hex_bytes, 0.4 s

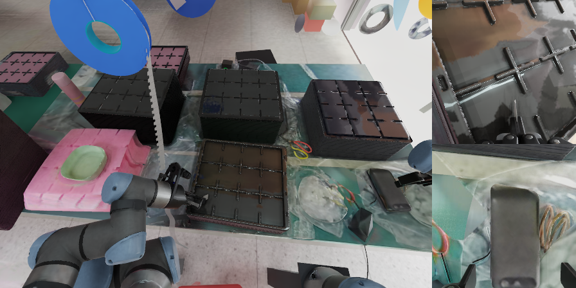R 647 631 220, 0 100 8, 100 0 3, 87. L -77 652 178, 59 80 11, 73 -46 -51, 2. Camera 750, -4 84 54, 100 4 0

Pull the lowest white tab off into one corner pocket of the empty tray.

8008008008008008000018057FC801800800800FB3
